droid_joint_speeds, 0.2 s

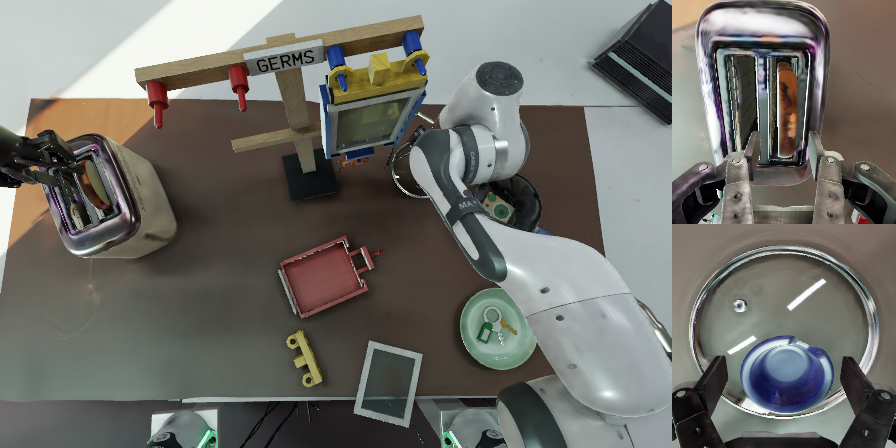R joints 17 46 -10 -65 7 111 51, 743 -253 45, 0 -1 -100, -67 -74 1, 86. L joints -7 14 12 -85 -4 100 -19, 635 490 257, 0 1 -100, 47 -88 -1, 46. Camera 470 4 763, 15 -2 -99, 0 -100 2

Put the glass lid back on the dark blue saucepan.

[0.00, -0.01, 0.00, -0.02, 0.00, 0.00, 0.00, 0.03, 0.00, 0.00, 0.00, 0.00, 0.00, 0.00, 0.00, 0.48]
